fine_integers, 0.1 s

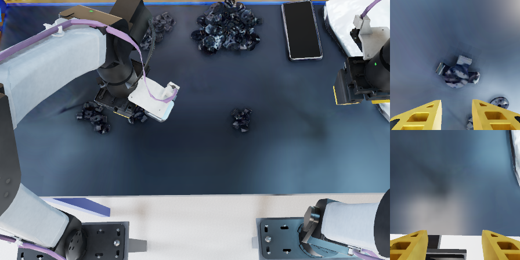R 232 -304 144, 0 0 -100, 1 -100 0, 45. L 273 117 61, 0 0 -100, -91 42 0, 22. Camera -12 -23 701, 33 2 -95, -2 -100 -3
23183,-30383,14386,31368,113,-45,4456,27317,11680,6055,16849,-26479,-16,2177

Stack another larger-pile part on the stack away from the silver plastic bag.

23178,-30380,14383,31369,130,-49,4498,27190,12228,6005,18585,-25364,-106,3120
